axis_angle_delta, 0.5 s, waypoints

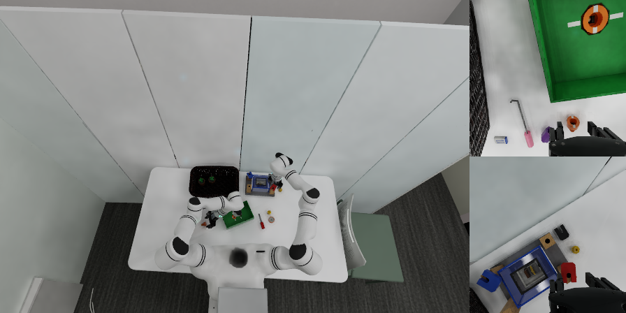R 453 -211 136, 12 -7 -99, -53 -85 0, 39. L 246 171 41, -11 48 -87, -97 -24 -1, 41. Camera -141 22 1462, 50 1 -86, 3 -100 1

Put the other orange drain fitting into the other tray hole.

right position: 0.0 0.0 0.0; rotation: 0.73 0.66 0.18 0.1; gripper: 3.9
left position: -0.3 0.4 -2.1; rotation: -0.13 0.85 -0.52 0.3; gripper: 4.1
